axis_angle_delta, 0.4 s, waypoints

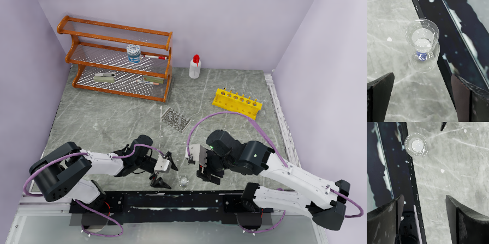R 83 -108 162, 7 57 -82, 99 -12 0, 56. L 91 7 54, -31 -90 -31, -95 32 1, 76. Camera -172 18 948, 51 -5 -86, -1 -100 6

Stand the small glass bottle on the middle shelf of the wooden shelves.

right gripper: 5.6
left position: -1.7 -4.7 -2.3; rotation: -0.06 0.81 -0.58 0.4; gripper: 7.6
